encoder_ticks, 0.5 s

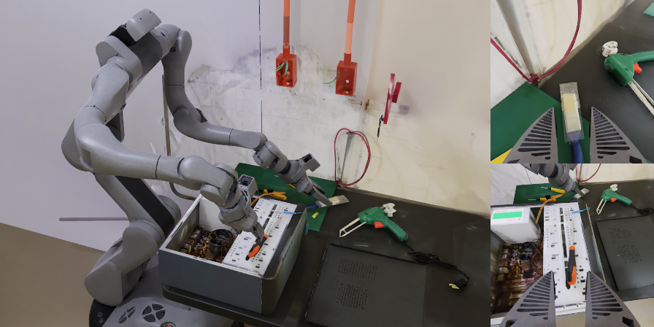R joints 24 -80 -78 -89 28 -14 78, 506 -324 252, 7 48 -87, 99 -13 0, 58. L joints 41 -24 1 -84 -10 38 51, 623 201 35, 57 40 -71, 57 -82 0, 61. Camera 909 -1460 1325, -28 77 -56, 94 34 0
2326,1142,1163,1031,2368,1894,2939,58,2513,1780,2059,1089,1930,2477,2626,61

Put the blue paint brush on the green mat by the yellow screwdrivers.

2326,1142,1163,1031,2368,1894,2939,60,2508,1788,2056,1119,1928,2451,2618,62
